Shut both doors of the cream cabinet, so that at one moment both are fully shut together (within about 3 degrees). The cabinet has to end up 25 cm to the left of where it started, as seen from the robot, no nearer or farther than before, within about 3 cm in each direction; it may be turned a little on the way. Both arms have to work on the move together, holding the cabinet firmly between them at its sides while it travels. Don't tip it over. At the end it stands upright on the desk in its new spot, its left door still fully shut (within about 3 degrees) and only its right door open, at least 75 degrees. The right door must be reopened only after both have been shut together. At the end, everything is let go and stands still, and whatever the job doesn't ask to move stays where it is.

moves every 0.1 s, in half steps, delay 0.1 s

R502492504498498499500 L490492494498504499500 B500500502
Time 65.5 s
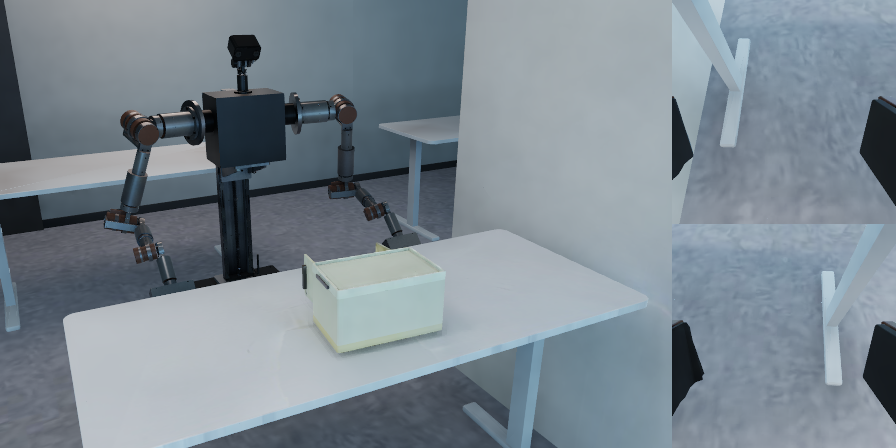C520 R375752691536570438414500450072e306702801 L575751804536570438413502451072e516702920 E500534

R506484510497496498500 L476484486497506498500
R509472517491494495491 L457474478490512497491
R509464524490492494491 L442464472489516496491
R510456531489488491487 L428454468487520495487
R513448533485486489489 L416446461482522495489
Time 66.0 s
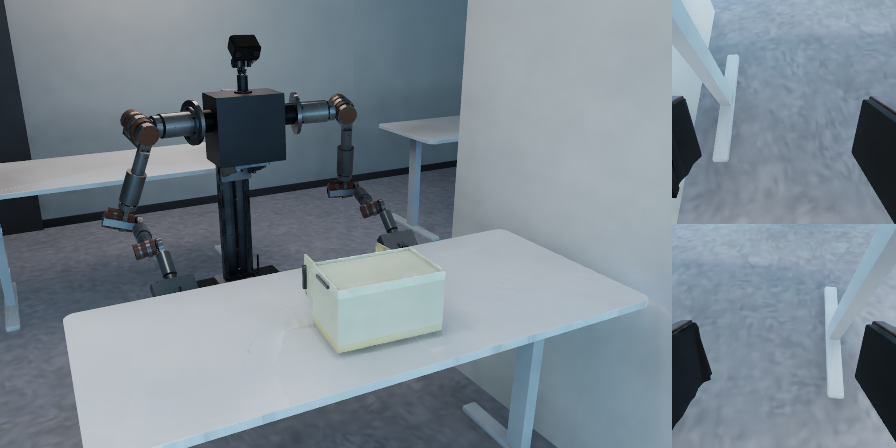C520 R377745693542564435416500446062e301702804 L567744800532564430409501459062e515702923 E500534

R511446536484486488486 L411444458481524494485
R513444537484486488488 L411442458481526494488
R514444536485486489485 L410442460481526496485
R517444535486486488488 L411440458480524498488
R520444530486484488485 L412438457480524498486
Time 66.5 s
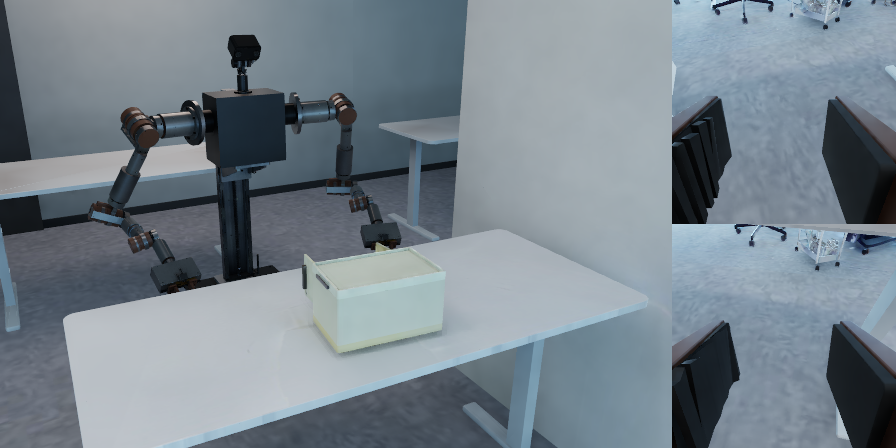C520 R380729701556547432423500437038e287698808 L545729789518548414402501480038e514702927 E500534

R523444525486484488488 L412440457480526498488
R526442519488486489485 L420440447482526499485
R526444519491486492488 L427440438487526499488
R529442514496486495488 L432436429493526501488
R530442512500486500491 L437436425497526501491
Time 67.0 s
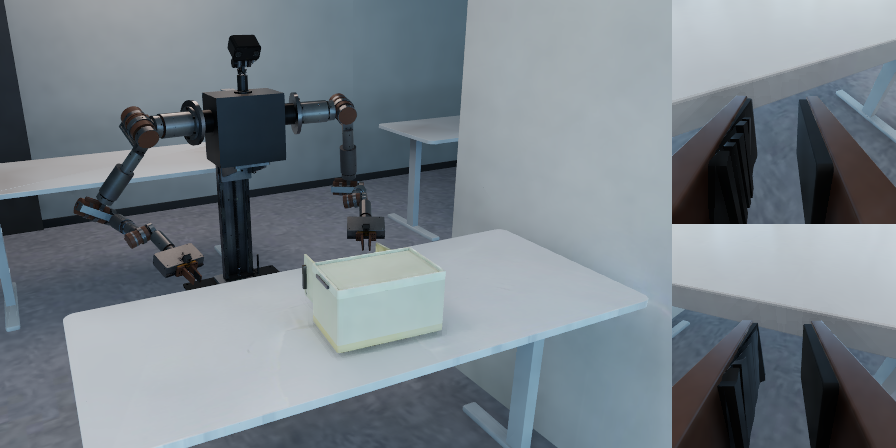C520 R386714706568534435431499427013e277693802 L525714776497535406400501503013e523701921 E500534

R531440511500486500491 L437436425498526499491
R531438511500486500494 L437434425498524499494
R531440511500484500500 L437432425500524500500
R531438511498484499500 L437434425500526500500e571448391
R529440510500486500500e512496459 L437432425498526499500e567440391
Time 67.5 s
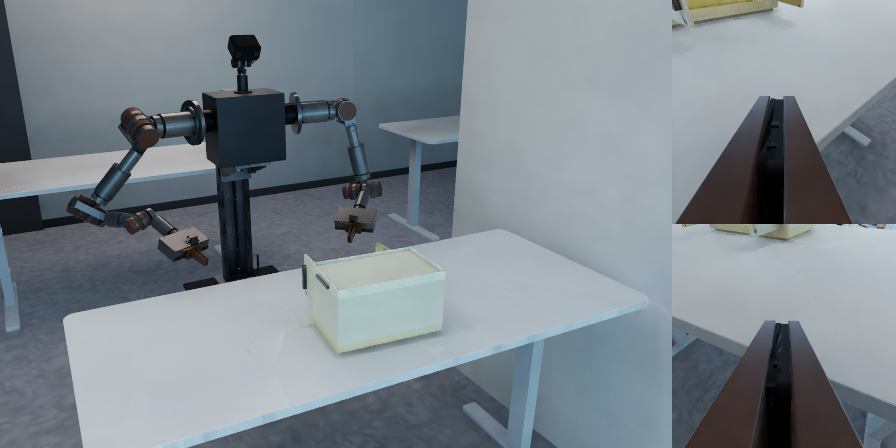C520 R394699709576534445441500419000e275691791 L509698757476535409403500526000e540694897 E500534

R531440511500486500500e518498460 L439434426498526499500
R527444509500488500500 L444440433498522499500
R523452508500490500500 L452446443498520499500
R518462508500492500500 L460458457498516499500
R515472506500492500500 L470468467498512499500
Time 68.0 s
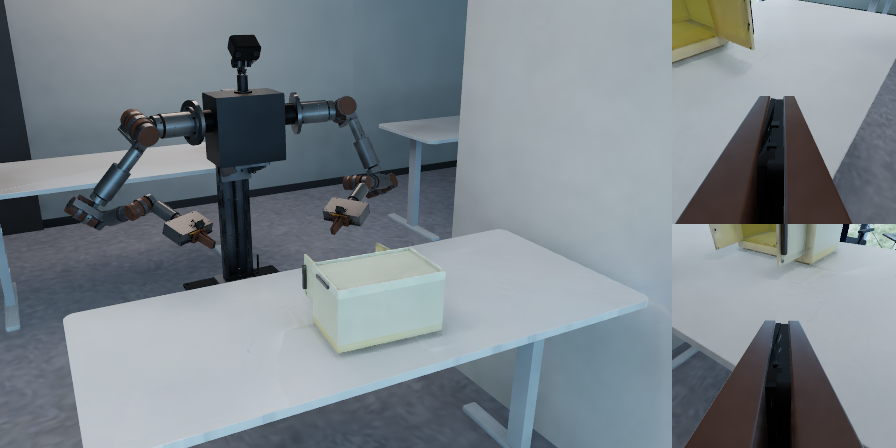C520 R400685710581534453450500414000e278689780 L495684740458534416411499545000e552679873 E500534

R509486505 L482484483500506500500
R504498505 L491494495
R501502505 L494498499
R501502505 L493498501
R501502505 L495498501
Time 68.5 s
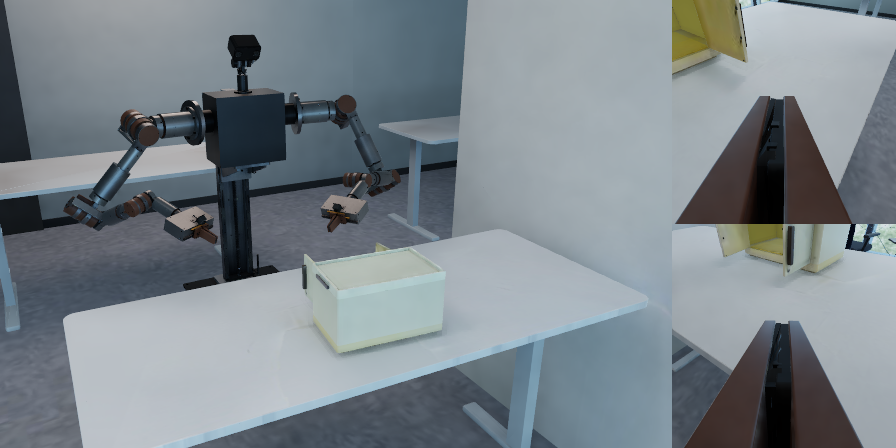C520 R402681710583533455452500412000e279689777 L493681737455534417412500548000e554674868 E500534

R501502505 L494500499
L496500500
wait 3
B505500501
B510500503
B515500504
B518500505
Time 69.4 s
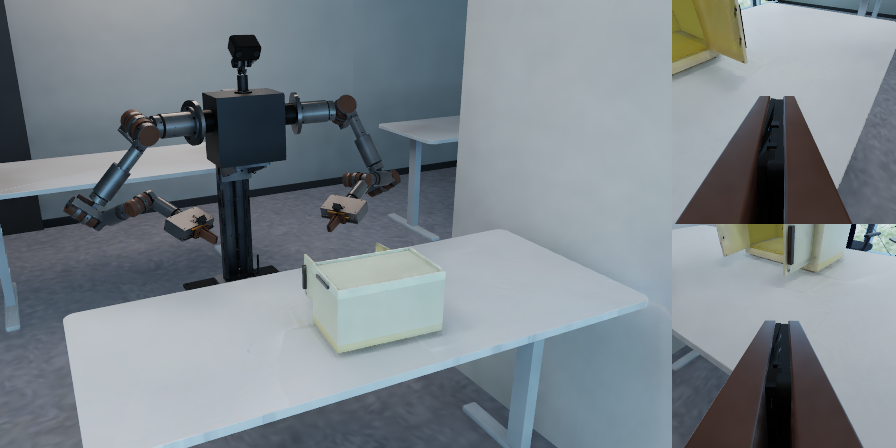C520 R403682710583533455452500412000e279689776 L493681737455534417412500548000e554674867 E500534

B519499505
B520499505
B520499505
B520499505
B520499505
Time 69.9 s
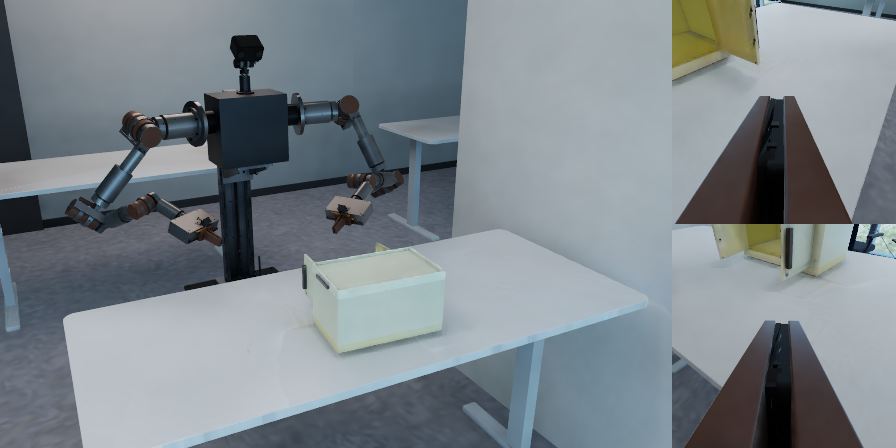C520 R408682705583533456453500412000e284689769 L498681732456534417412500547000e558674864 E500534

B520499506
B520499506
B520499506
B520499505
B520499505
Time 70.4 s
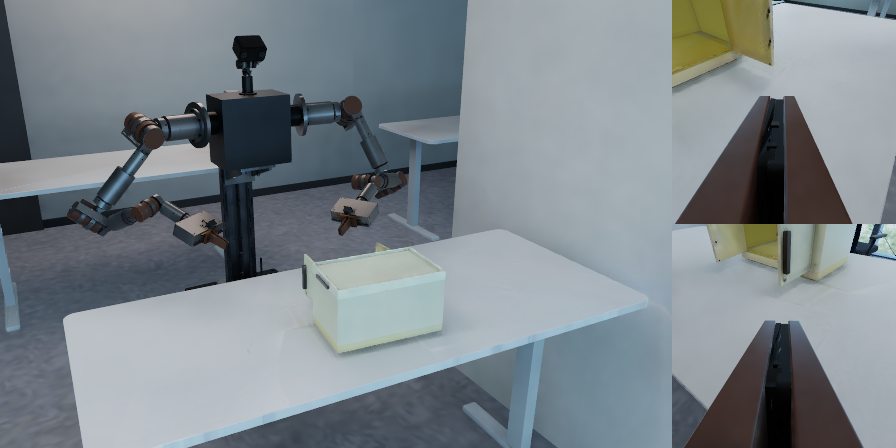C520 R413682699584533457454500411000e288689763 L503681728457534416411500546000e561674861 E500534

B520500505
B520500505
B520500506
B520500506
B520500505
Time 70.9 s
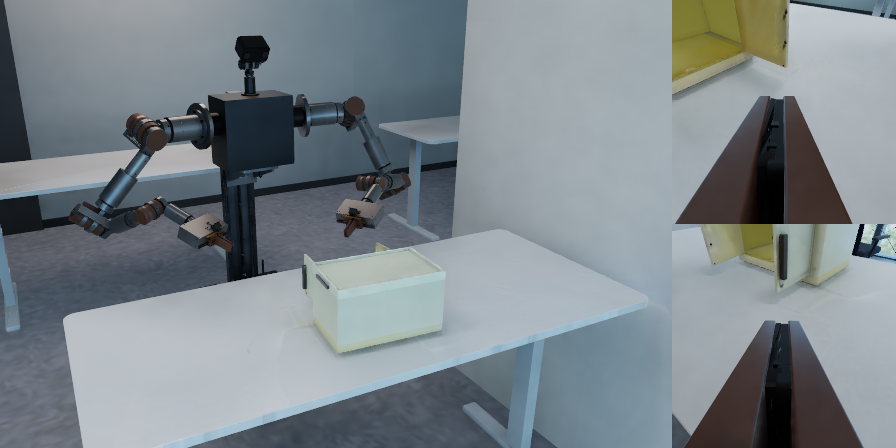C520 R418682694584533458455500411000e293689756 L508681724458534416410500545000e564674857 E500534

B520500505
B520500506
B520500505
B520500505
B520500506
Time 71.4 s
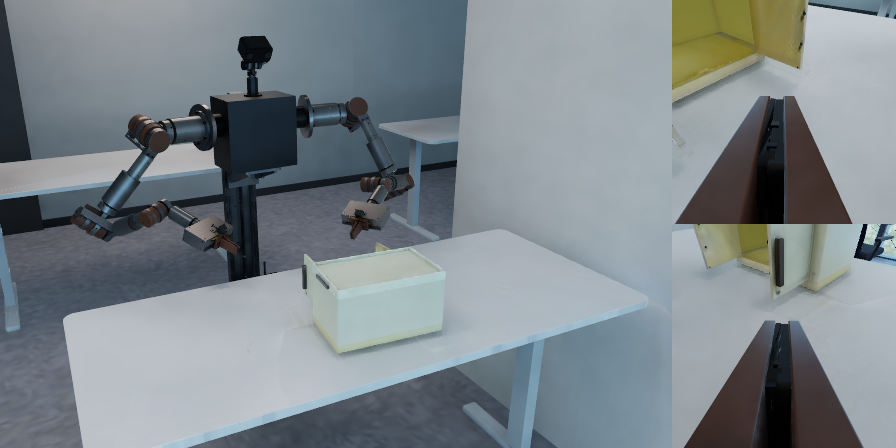C520 R423682689585533459456500410000e297689749 L513681720459534415410500543000e568674854 E500534

B520501506
B520501505
B520501505
B520501506
B520500506
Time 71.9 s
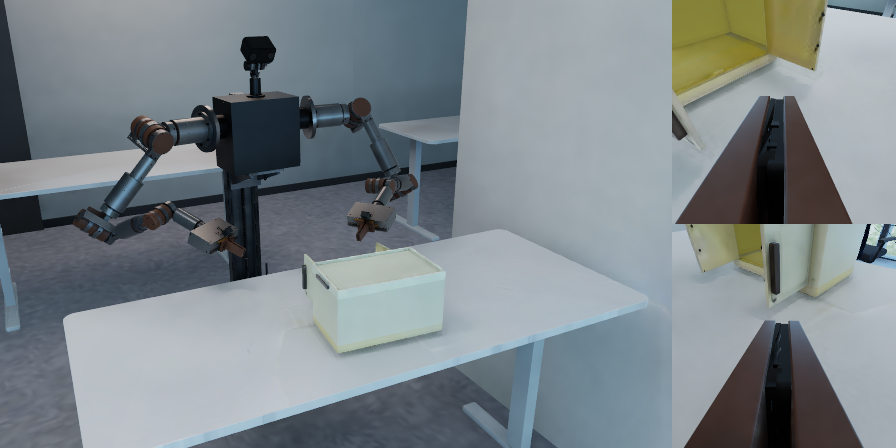C520 R429682684585533460457500410000e302689742 L518681716460534415409500542000e571674850 E500534

B520500505
B520500505
B520501505
B520501505
B520501506
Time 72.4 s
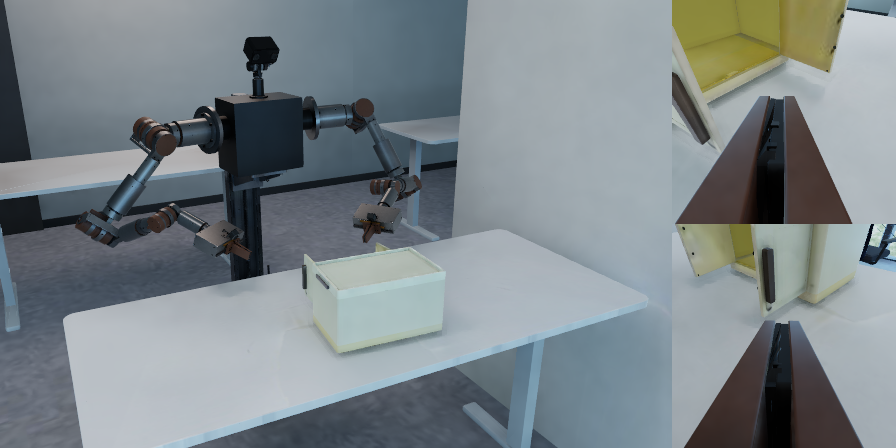C520 R434682679586533461459500409000e307689736 L523681712461534414409500541000e574674847 E500534

B520501506
B520500506
B520500505
B520500505
B520500505
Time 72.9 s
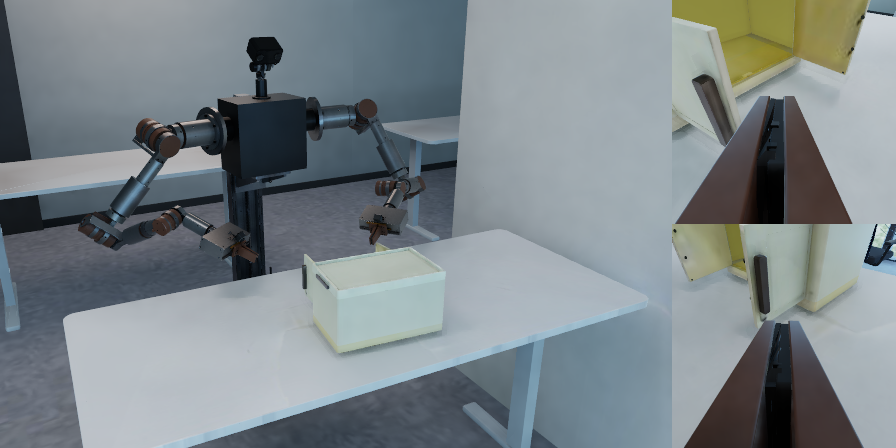C520 R440682674586533462460500408000e312689729 L528681708462534414408500540000e578674844 E500534

B520501505
B519501506
B519501506
B520501506
B520500506
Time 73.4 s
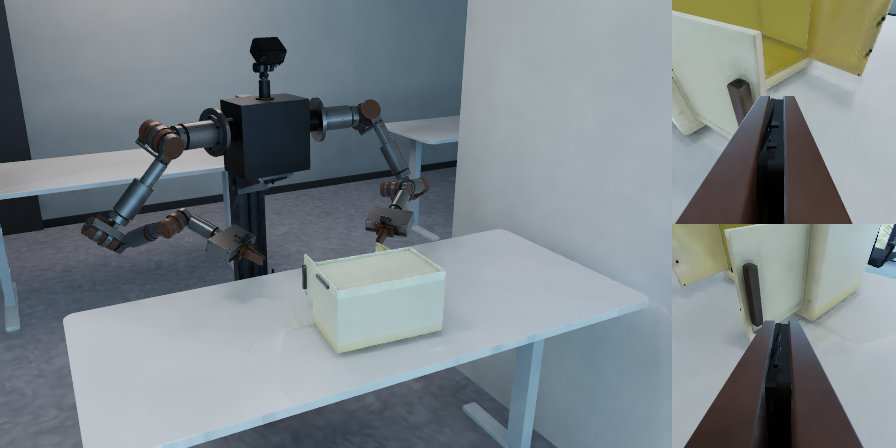C520 R446682669587533463461500408000e317689723 L533681705463534413408500539000e582674841 E500534

B520500505
B520500505
B520501505
B520501505
B520501505
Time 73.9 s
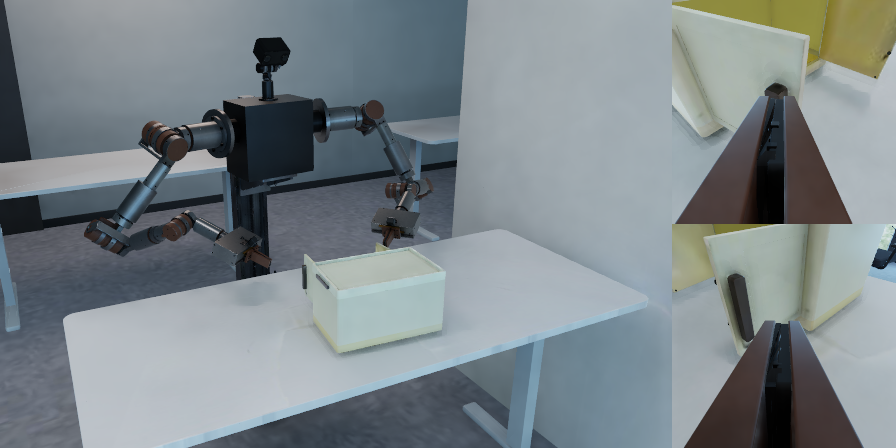C520 R451682664587533464462500408000e322689717 L539681701464534413407500538000e585674838 E500534

B520500505
B520500506
B520500506
B520501506
B520501505
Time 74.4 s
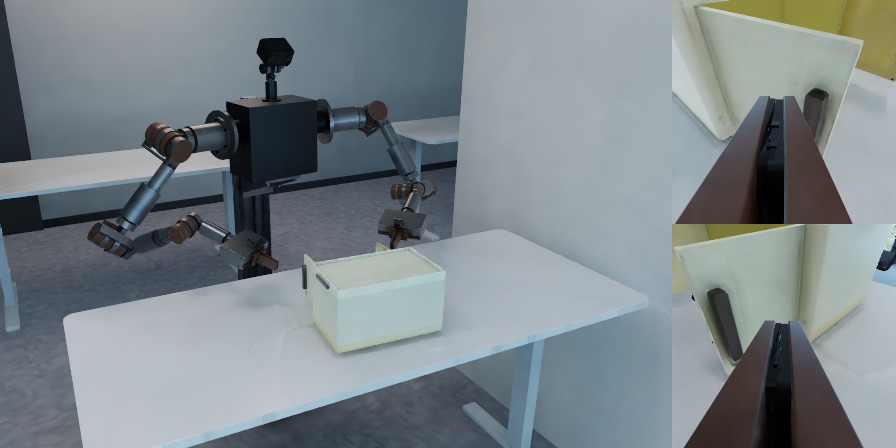C520 R457682660588533465463500407000e327689710 L544681697465534412407500537000e589674835 E500534

B520501505
B520500505
B520500505
B520500505
B520500506
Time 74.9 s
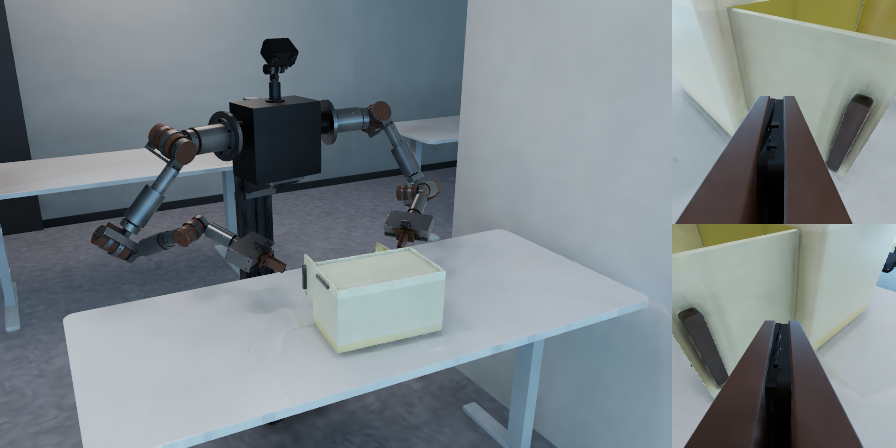C520 R463682655588533466464500407000e332689704 L549681694466534412407500536000e592674831 E500534

B520501506
B520501506
B520501506
B520501505
B515500504
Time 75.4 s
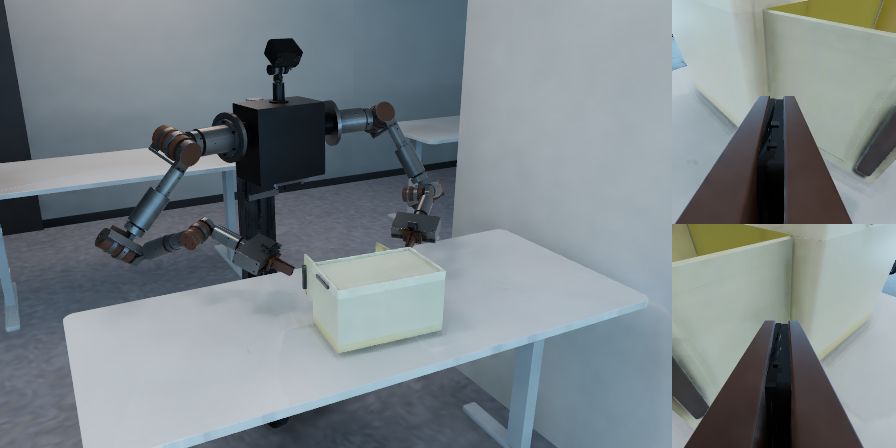C520 R469682650588533467465500406000e337689698 L555681690468534412406500534000e596674829 E500534

B510500503
B505500501
hold
hold
hold
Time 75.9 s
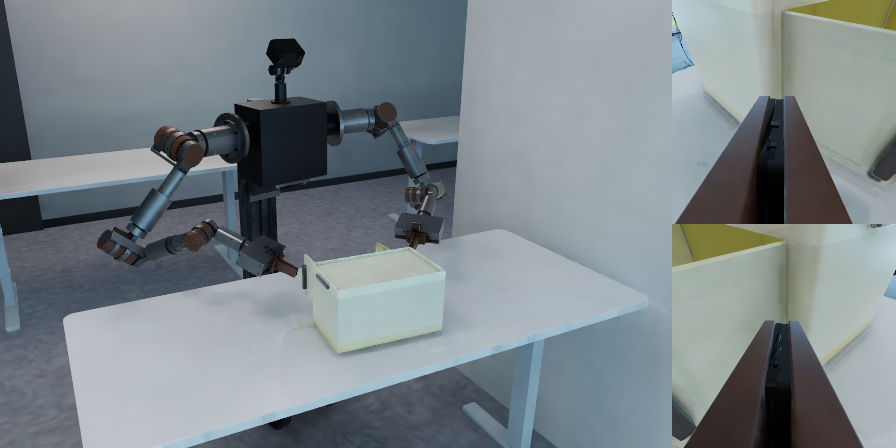C520 R472682648589533468466500406000e340689696 L557681689468534411406500534000e597674827 E500534

R505504504 L492502497
R508508509 L482508493
R510510513 L476510491
R511510512 L476512491
R511510512 L475510493
R511510512e515516522 L477510494
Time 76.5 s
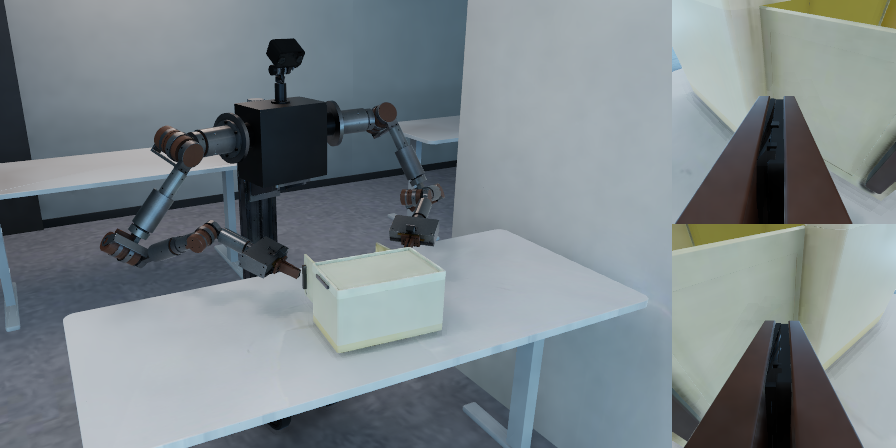C520 R474684651589534468466500406000e342690698 L552683687468534411406500534000e593677825 E500534

R511510512e517516524 L478510493
R511508512 L476510491
R510510513 L476510491500498500500
R513510513 L476510491
R513510513500504500500 L476512491500498500500
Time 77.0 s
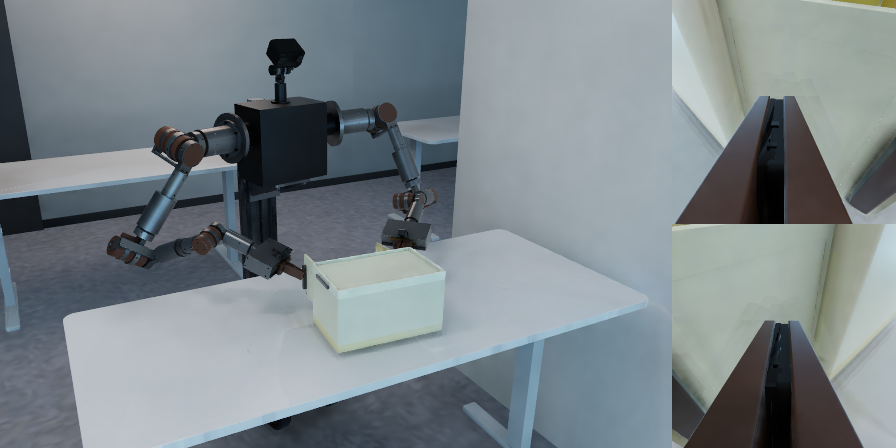C520 R476686654589534468466500406000e346694703 L546686685469534411406500534000e587680823 E500534

R516510512500506500500 L476512491500496500500
R518512512501508498500 L477512490500492500500
R520512511501510498500 L480514489502492501500
R521512512500512500500 L480514489502492501500
R523510510500512500500e575530598 L482512488500490500500
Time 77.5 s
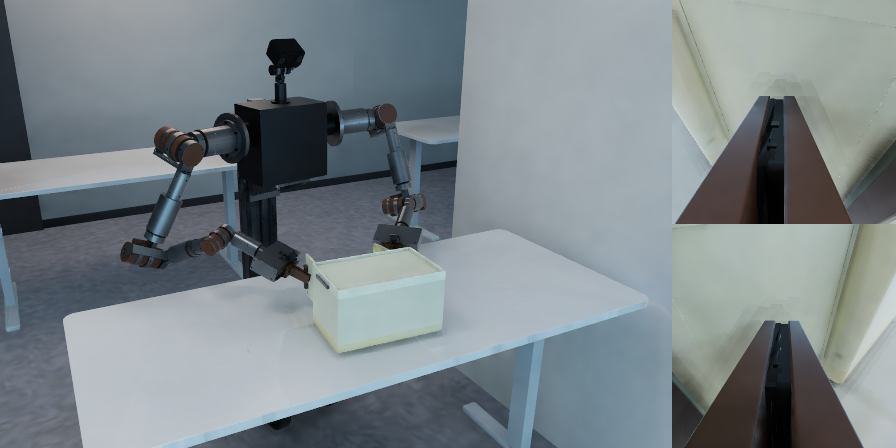C520 R481690657586534462460499408000e354699714 L540689682474534410404500528000e576685821 E500534

R524510509504512498500 L482512488499492502500
R524510509501512498500 L483514486499494502500
R523510506501510498500 L485514483
R525512504501508498500 L485512483
R524512501500506500500 L488512483
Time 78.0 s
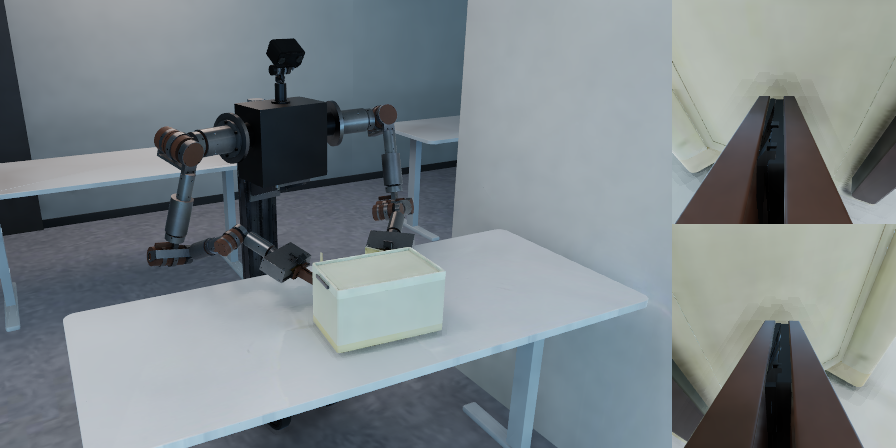C520 R486693658582534453450500413000e369703731 L536693679478534408403500523000e565688820 E500534

R524512501 L488512483
R522510497500502500500 L487512482
R522510495e526498513 L482512483
R521510496 L480510487
R518508499 L477508490e493494489
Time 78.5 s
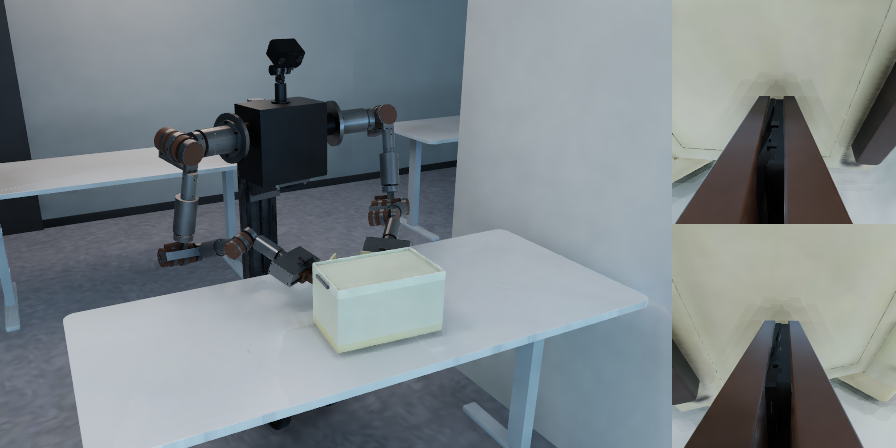C520 R492696658580534451448499414000e376703736 L532697674479534409403500523000e561688817 E500534

R520508503 L480508489e499492489
R523508506 L486510489
R524508509 L493510487
R524508509 L494508485
R523510500 L498510483
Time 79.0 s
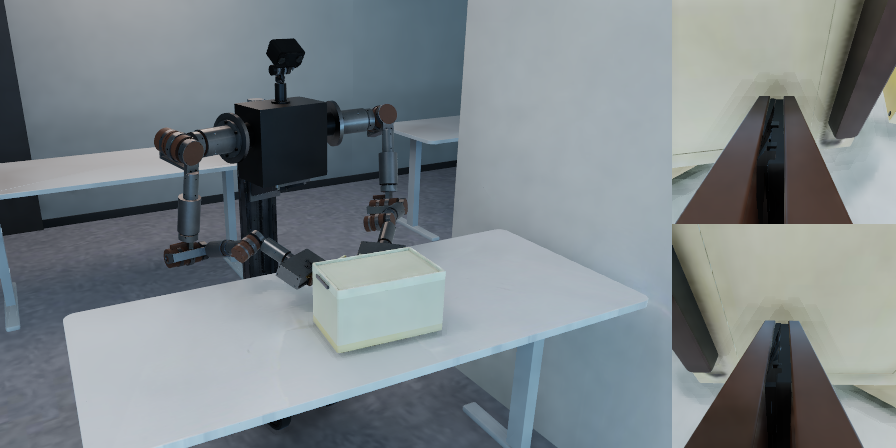C520 R498699659580534451448499415000e381703737 L529700671478534409403500523000e559686814 E500534

R522510492 L501512480e511484480
R521510486 L502512478e512482479
R520512485 L502512478
R517512482 L503512480
R517510482 L505510478
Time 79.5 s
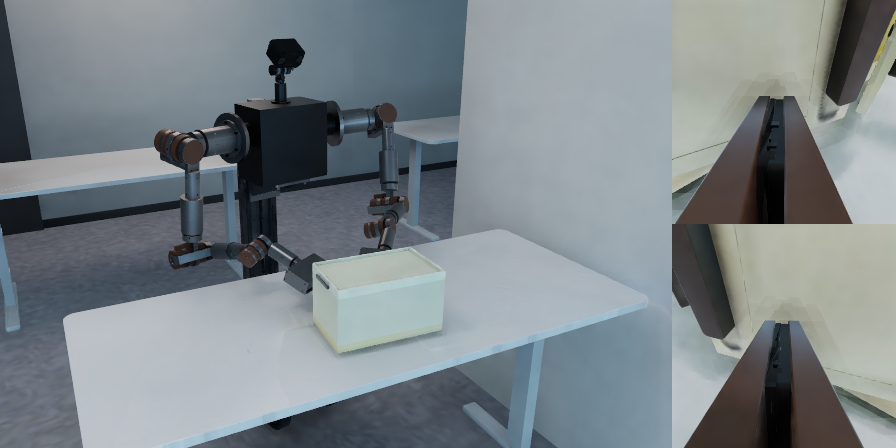C520 R503702656580534451448500415000e385702735 L529703666479534409403500523000e559683810 E500534

R514510483 L506512479
R512510482 L506510479
R509506482 L504506488e510486487
R507500485 L501500496
R505500491e510498500 L499500504
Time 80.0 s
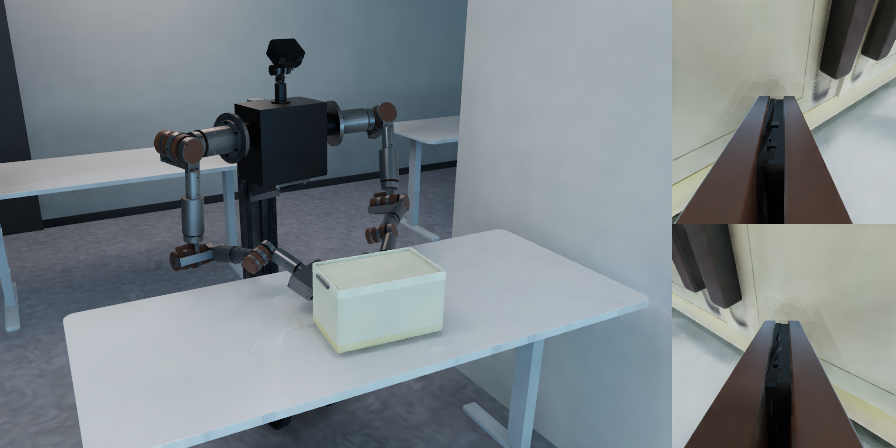C520 R506704652580534451448500415000e387702731 L530705662479534408403499522000e559680806 E500534

Re506498505 L497498508
R492500501 L504500511
R480498502 L513502516
R473500504 L519500518
R472502503 L519500518e533500513
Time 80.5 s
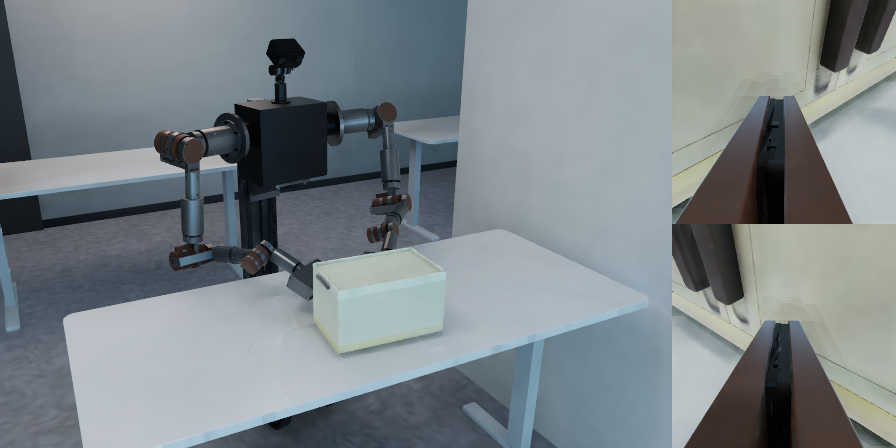C520 R505704652581534452449500414000e386702731 L532705664479534408403500523000e562681808 E500534

R470502502 L520502516e536498513
R472500500 L520502516
R473502499 L522500515
R474502494500498500500 L524498514
R473502492 L526502513500502500500
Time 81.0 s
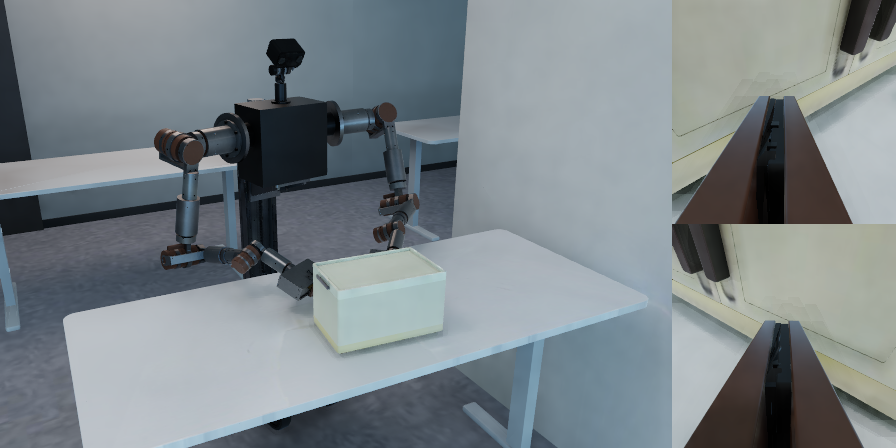C520 R498704652581534452449500414000e378703730 L537705668479534408403500523000e570681811 E500534

R473500489500496500500 L526500513500504500500e545486508
R472500490 L527500514501504498500
R472500490499496502500 L528500512
R472502490 L527500511500504500500
R473502489500496500500 L524500511
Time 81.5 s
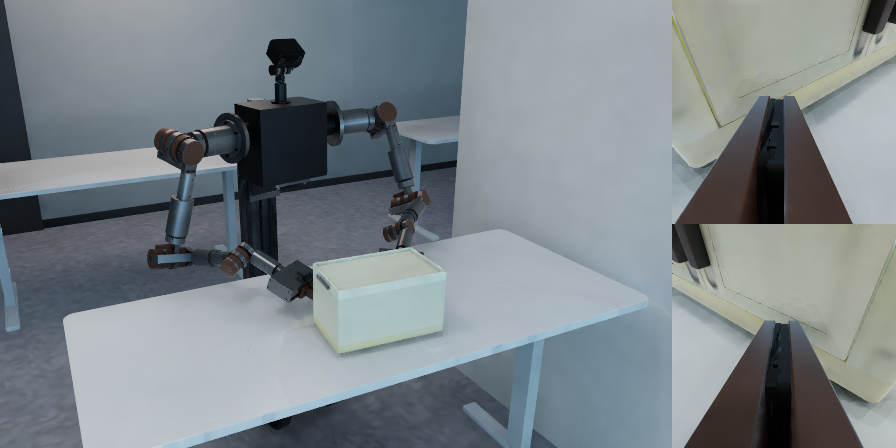C520 R491704649582534454452500413000e369703724 L544705672476534409403500525000e579679814 E500534

R475502490 L527500511501504498500
R475502490499496502500 L526500513
R473502492 L527500511500504500500e527490511
R473500489500496500500 L525500510
R474500487500494500500 L527500508500502500500
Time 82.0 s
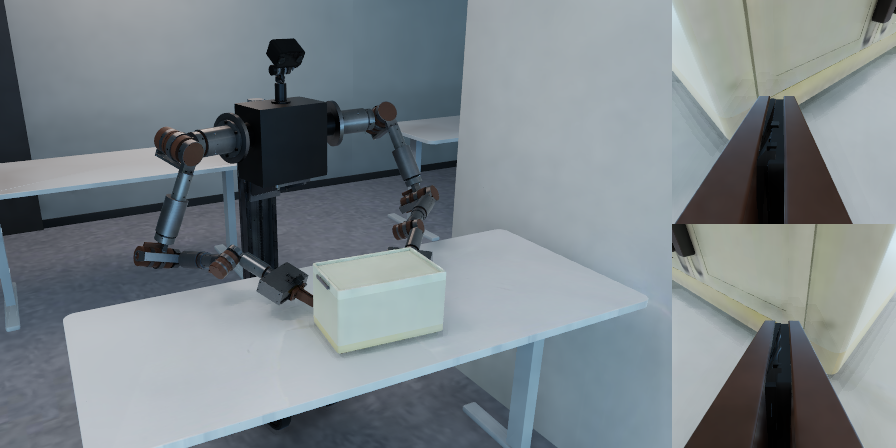C520 R484704647584533457455500411000e360701718 L550706675473535410404500529000e588675816 E500534

R477502484 L528498507
R479502481500494500500e471486469 L529498502
R482500481500494500500 L528500500
R482502478500494503500 L528500497
R485502478500492500500 L527500496
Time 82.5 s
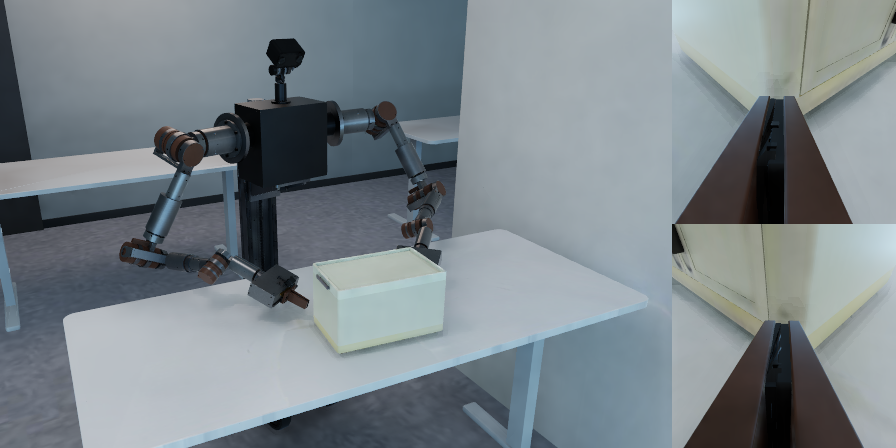C520 R479704643586533462459500409000e351697709 L556705676472534410405500530000e594671817 E500534

R490500474500492500500 L523500490
R494502475500490503500 L522500485500502500500
R501496473499490502500 L518496481
R504496473500492500500 L515494478
R504498485 L508496486
